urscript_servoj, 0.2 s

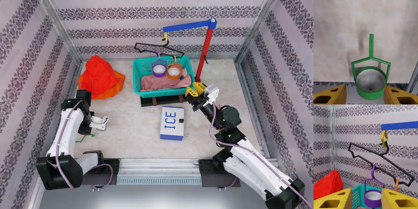R joints 33 38 29 23 -3 0, 246 -135 370, 79 57 24, 58 -81 1, 26. L joints 4 64 53 -75 -14 96, 165 358 143, 3 25 -97, -100 2 -3, 34. Camera -164 -4 945, 50 2 -87, 0 -100 -2
servoj([0.5807, 0.6608, 0.5000, 0.4058, -0.0450, -0.0019]) # right
rq_move(185) # right
servoj([0.0672, 1.1089, 0.9196, -1.3156, -0.2382, 1.6821]) # left
rq_move(162) # left

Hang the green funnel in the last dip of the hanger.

servoj([0.5756, 0.6616, 0.5020, 0.4000, -0.0411, 0.0007]) # right
rq_move(184) # right
servoj([0.0699, 1.1150, 0.9202, -1.3389, -0.2380, 1.6817]) # left
